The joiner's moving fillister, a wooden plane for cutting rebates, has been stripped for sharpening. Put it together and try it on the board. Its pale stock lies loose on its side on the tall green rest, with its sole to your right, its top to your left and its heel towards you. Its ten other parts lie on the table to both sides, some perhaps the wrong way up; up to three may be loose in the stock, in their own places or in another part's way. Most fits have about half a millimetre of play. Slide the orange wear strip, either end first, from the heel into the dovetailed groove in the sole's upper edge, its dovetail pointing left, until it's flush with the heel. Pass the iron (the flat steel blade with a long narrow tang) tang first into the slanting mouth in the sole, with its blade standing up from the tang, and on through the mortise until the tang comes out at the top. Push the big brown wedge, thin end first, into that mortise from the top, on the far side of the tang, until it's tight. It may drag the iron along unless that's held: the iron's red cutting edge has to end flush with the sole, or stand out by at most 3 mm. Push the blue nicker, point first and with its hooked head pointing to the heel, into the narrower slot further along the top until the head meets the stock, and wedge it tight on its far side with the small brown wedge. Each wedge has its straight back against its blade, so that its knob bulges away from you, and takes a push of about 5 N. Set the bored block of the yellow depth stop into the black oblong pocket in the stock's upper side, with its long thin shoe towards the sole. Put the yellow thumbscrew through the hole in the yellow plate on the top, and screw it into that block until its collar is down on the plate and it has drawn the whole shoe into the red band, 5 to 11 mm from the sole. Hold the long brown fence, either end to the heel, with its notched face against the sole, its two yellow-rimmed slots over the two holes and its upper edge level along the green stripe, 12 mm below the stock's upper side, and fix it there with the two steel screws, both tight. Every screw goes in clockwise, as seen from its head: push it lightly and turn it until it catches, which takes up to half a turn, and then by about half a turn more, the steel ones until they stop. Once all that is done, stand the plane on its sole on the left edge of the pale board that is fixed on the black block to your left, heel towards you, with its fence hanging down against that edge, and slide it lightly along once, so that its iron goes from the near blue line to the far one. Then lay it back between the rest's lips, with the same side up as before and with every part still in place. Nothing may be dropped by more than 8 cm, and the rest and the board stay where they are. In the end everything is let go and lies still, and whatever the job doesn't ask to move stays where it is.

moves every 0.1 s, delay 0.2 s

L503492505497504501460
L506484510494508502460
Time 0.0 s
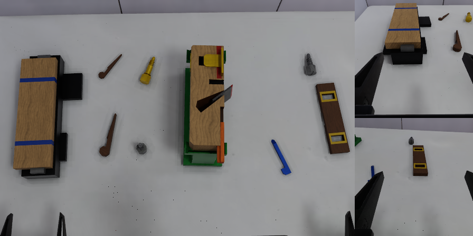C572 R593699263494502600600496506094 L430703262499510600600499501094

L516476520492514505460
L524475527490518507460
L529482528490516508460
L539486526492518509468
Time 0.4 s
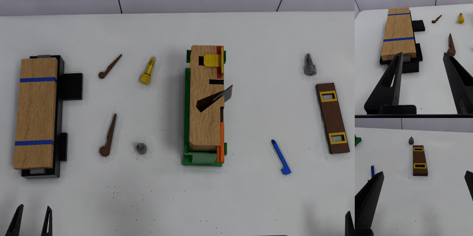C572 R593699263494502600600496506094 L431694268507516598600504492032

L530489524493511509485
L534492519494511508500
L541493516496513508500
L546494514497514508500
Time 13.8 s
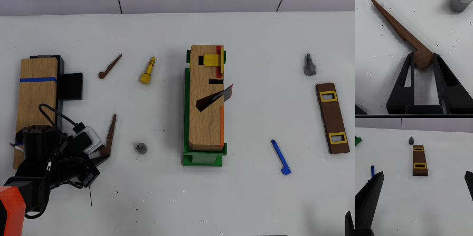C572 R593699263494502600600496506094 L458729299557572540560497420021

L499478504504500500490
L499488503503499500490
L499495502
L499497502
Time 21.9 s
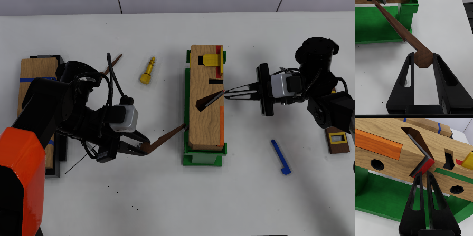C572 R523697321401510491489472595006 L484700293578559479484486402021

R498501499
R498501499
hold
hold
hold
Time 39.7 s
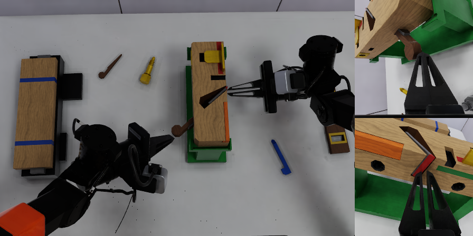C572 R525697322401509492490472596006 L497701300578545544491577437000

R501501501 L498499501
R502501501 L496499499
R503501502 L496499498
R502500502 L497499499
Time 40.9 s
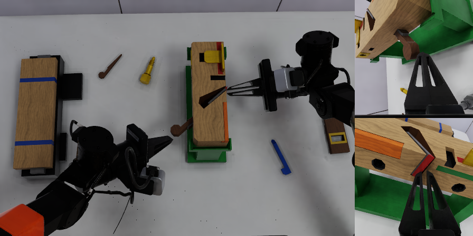C572 R525697323401509488486473595006 L496701299578544544491578438000

R497501501
R497501501
R496501501
R496501501
R496500501
R497501501
R497501501
R496501501
R496501501
R496501501
R496501499
R495501498
R494501498
R493501497
R492501496
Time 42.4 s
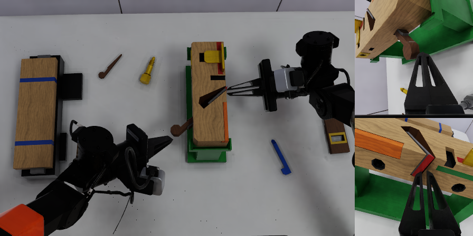C572 R525697323401509489487473595006 L496701299578544544491578438000

R492501496
R492501496
R492501496
R492501496
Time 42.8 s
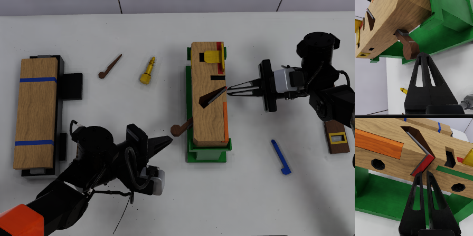C572 R525697323401509490487473595006 L496701299578544544491578438000

R492500496
R492500496
R492500496
R492501496
R492501496
R492501496
R492501496
R492501496
R492501496
R492501496
R492501496 L502492503497497497536
R492501496 L505483505493495495536
R491501496 L505475507490493494526
R492501496 L507460515492491491507
R492501496 L507453518494489489500
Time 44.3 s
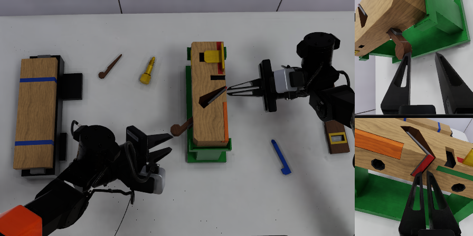C572 R525697323401509490488473595006 L496702297577551539495566425033

R492501496 L507450519496489488500
R494502496 L505456514496490489500
R495502496 L499479501488491492500
R495502497 L499486499486491493500
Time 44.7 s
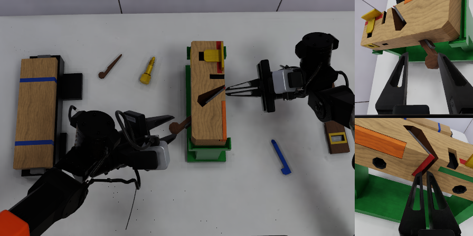C572 R524697322401510490487472595005 L497687302577545545515556418035

R495502497 L499487499486491493500
R495502497 L499491499487491492500
R495502497 L498494499487491492500
R495502497 L498500498487491493500
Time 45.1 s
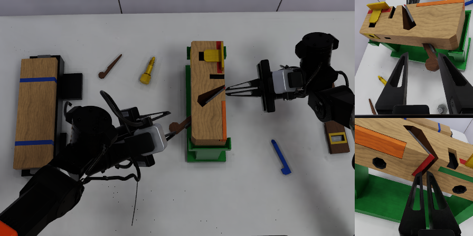C572 R524697322401510490487472595005 L496684303576546546530537412035

R495502497 L498504498486491493500
R495502497 L498508498486491493500
R495502497 L498512497486491493500
R495502497 L498517497486491493500
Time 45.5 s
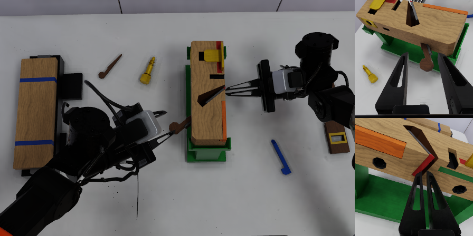C572 R524697322401510490487472595005 L495684302575547547547513413035

R495502497 L498519497487492493500
R495502497 L499514498492495496500
R495502496 L499513498494496498500
R495502497 L498512498494496497500
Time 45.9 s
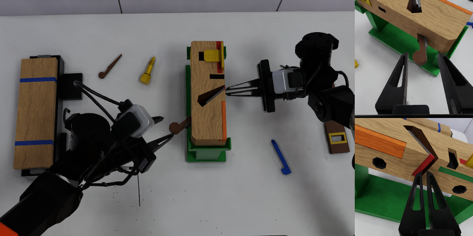C572 R524697322401510490487472595005 L494688301574547548556495417035

R495502497 L498513497493496497500
R495502497 L499511497494497498500
R495502497 L500507498497498499500
R495502497 L500508498497498499500
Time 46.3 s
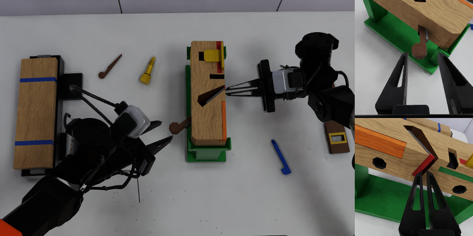C572 R524697322401510490487472595005 L493692301573548548561486422035

R495502497 L499509498496498498500
R495502497 L499510498495497498500
R495502497 L499508498496498499500
R495502497 L500505498
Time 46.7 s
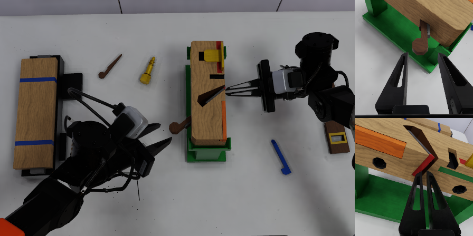C572 R524697322401510490487472595005 L493694300573548548563481425035

R495502497 L501503499
R495502497 L501503500
R495502497 L501503500
R495502497 L500502500
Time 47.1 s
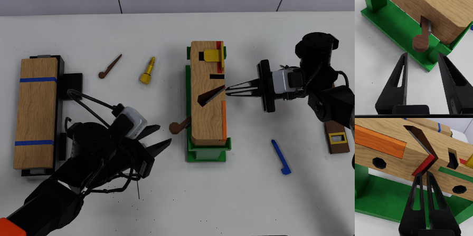C572 R524697322401510490487472595005 L493695300573549548563480425035

R495502497
R495502497
R495502497
R495502497
R495502497
R495502497
R495502497
R495502497
R495502497 L506502504499500499500
R495502497 L512504509498501499500
R495502497 L511504507
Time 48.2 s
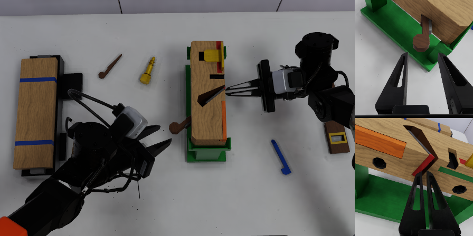C572 R524697322401510490487472595005 L493696300573549548563479426035

R495502497 L509504506
R495502497 L509504506
R495502497 L510503507
R495502497 L510505505
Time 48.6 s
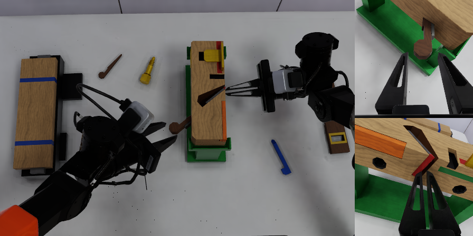C572 R524697322401510490487472595005 L496698303573549547563477425035

R495502497 L506503503
R495502497 L504501502
R495502497 L502498501
R495502497 L502497501500500500465
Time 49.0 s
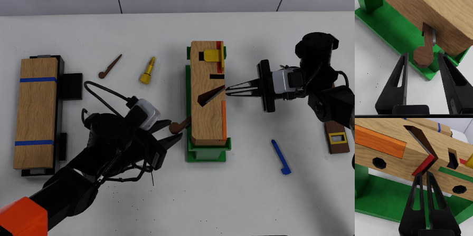C572 R524697322401510490487472595005 L498700304573550546562477425035

R495502497 L501497501500500500465
R495502497 L501498500500500500479
R495502497 L501498500500500499479
R495502497 L501498500500500499479
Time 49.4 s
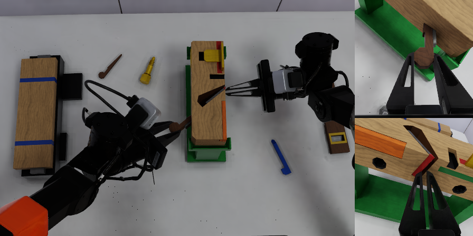C572 R524697322401510490487472595005 L498699304573550546563477426021

R495502497 L498499499
R495502497 L495499498
R495502497 L495500499
R495502497 L495500497
R495502497 L495500495
R495502497 L494500494
R495502497 L493500494
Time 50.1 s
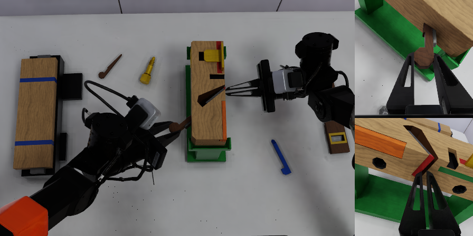C572 R524697322401510490487472595005 L498700304573550546563477426021

R495502497 L495500495
R495502497 L497500497
R495502497 L498500498
R495502497 L498500498
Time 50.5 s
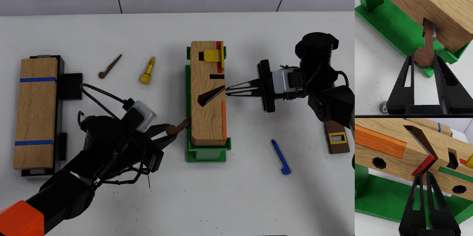C572 R524697322401510490487472595005 L497700303573550546563477426021

R495502497 L498500498
R495502497 L499500498
R495502497
R495502497
R495502497
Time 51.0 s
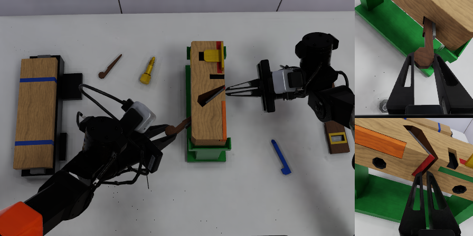C572 R524697322401510490487472595005 L496699302574550546563476426021

R495502497
R495502497
R495502497
R495502497
R495502497500498499500 L500500500500500501514
R494502497 L500500500500500501509
R494502497 L496501496501500501507
R494502497 L492501493
R494502497 L493501493
R496502498 L494500494
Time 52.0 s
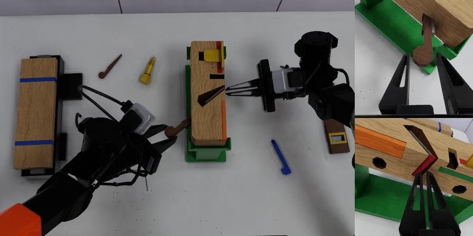C572 R524697322401510489487472595005 L495700301573550546562477425031

R497502498 L494500494
R498501499 L494501494
R498501500 L495500496
R500501501500500501500 L496500498500500500469
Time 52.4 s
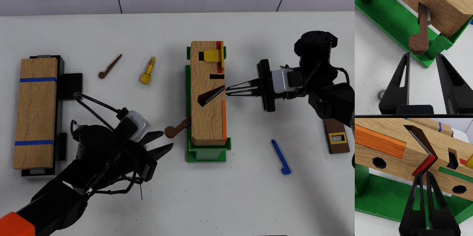C572 R524697322401511489486472595005 L493700298574550545562477425031

R502501502 L498500500500500500469
R504502503 L498501501500499501484
R506501503 L498501501
R505501503
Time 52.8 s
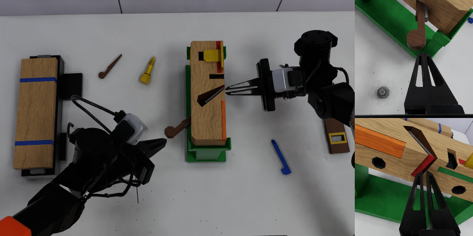C572 R524697323401510489486472595005 L493700297574550545561477424000

R504501503
R504500503
R504500503
R503500503
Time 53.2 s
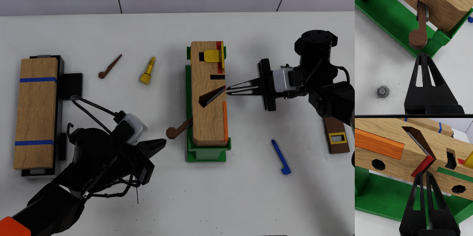C572 R524697323401510488486472595005 L493700297574550545561477424000

R503500502
R502501502
R502500502
hold
hold
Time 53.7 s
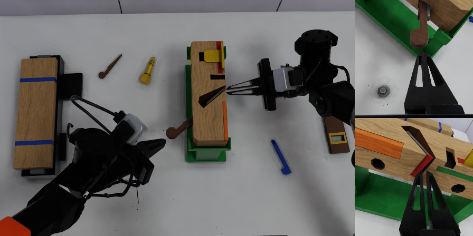C572 R525697323401510489486472595005 L493700297574551545562477425000

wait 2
R498500499 L501501501501499498500
R496501499 L501502501501499497500
R496501498 L500504499501499497500
R497502496499500499500 L500504499501499497500
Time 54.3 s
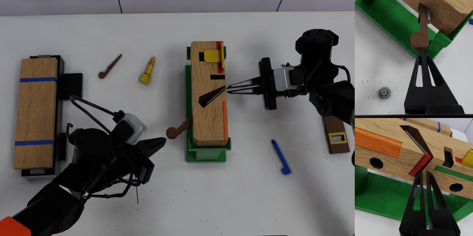C572 R525697324401510489487471595005 L493699298574548547562478425000

R497502496 L500503500502499497500
R497502497 L500503500502499497500
R497501498 L500504499501499497500
R497501498 L500504499501500497500
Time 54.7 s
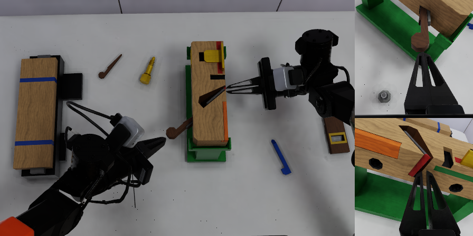C572 R524697324401510489487472595005 L493699298576543550562478425000

R498501498 L501504499501500497500
R498500498 L501504499501499497500
R498500498 L501504499501499497500
R498500498 L501503498501500497500
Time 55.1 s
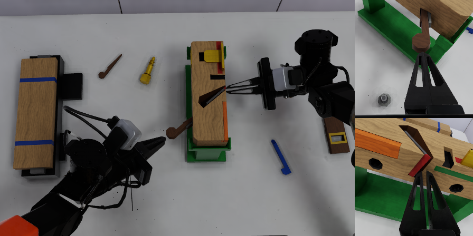C572 R524697323401510489487472595005 L493700298577538552562478425000

R498500498 L501504498501500498500
R498500498 L501504498501500498500
R498500498 L501504499501500497500
R498500499 L501504499501499497500
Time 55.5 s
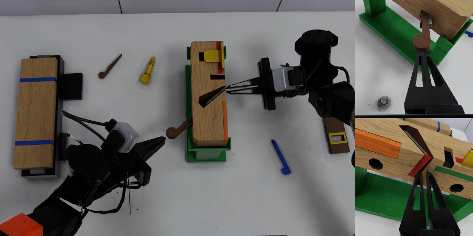C572 R524697323401510490487472595005 L493700298577533554562478425000

R499500499 L501504499501499498500
L501504498501500498500
L502503499
L503504500500500498500
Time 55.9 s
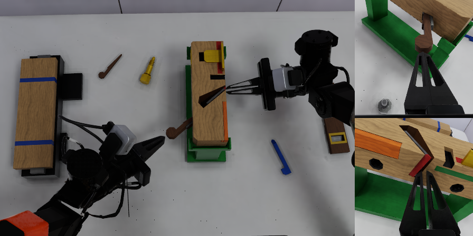C572 R524697323401510490487472595005 L492700299578529556562478425000

L506502502
L508503503
L507502502500501499500
L507500503
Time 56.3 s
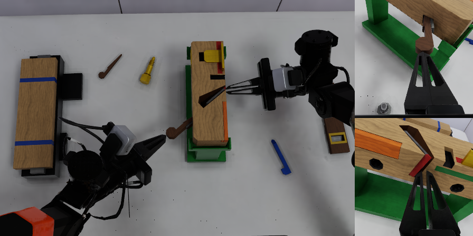C572 R524697323401511490487472595005 L493701300578527557562478425000

L507501503
L506501502
L506500502
L506499502
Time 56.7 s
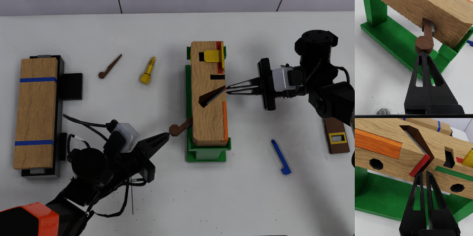C572 R524697323401511490487472595005 L495700301578526557562478425000

L507498502
L507498502
L506498502
L506498501
